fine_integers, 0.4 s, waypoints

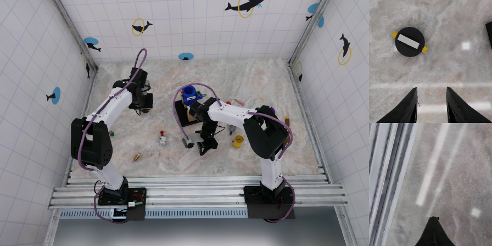R 170 -37 59, -46 20 -86, 86 33 -39, 0. L 383 216 128, 35 -4 -93, -3 -100 3, 28. Camera -174 2 945, 49 4 -87, 0 -100 -4
17044,-3684,5914,-15677,-21032,1667,0,38283,21626,12781,30547,-317,5570,2755

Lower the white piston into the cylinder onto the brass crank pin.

18024,-2361,9328,-12885,-26394,1235,0,40103,22031,15267,30397,217,8148,2766
